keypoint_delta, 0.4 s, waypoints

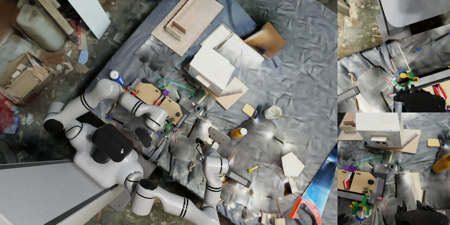R 171 1133 51, -1 95 31, 86 16 -47, 35. L -38 1148 116, 3 100 0, -56 2 83, 13. Camera 1321, 0 98 17, 100 0 0

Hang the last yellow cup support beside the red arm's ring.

R599569416564498516552488484 L500500500497500504503500496
